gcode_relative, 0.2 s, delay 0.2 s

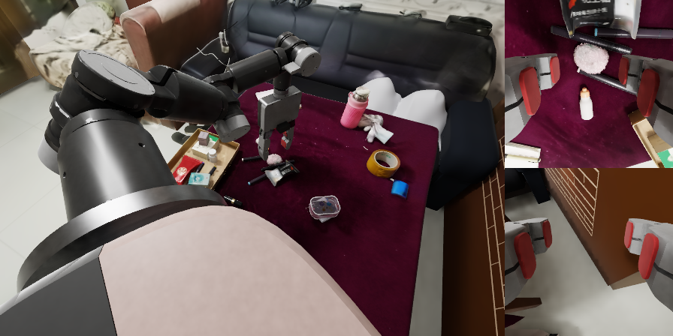R 538 -417 40, 75 -1 -66, -1 -100 1, 106. L 459 563 63, 1 0 -100, -100 3 -1, 88. Base. Head 58 52. Camera 42 66 776, 33 52 -79, 85 -53 0

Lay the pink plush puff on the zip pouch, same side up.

T2 G91 G1 X-9.2 Y0.3 Z-21.6 A-0.2 B1.3 C-4.1 S88.4
M100 (base) 0.0 0.0 0.1
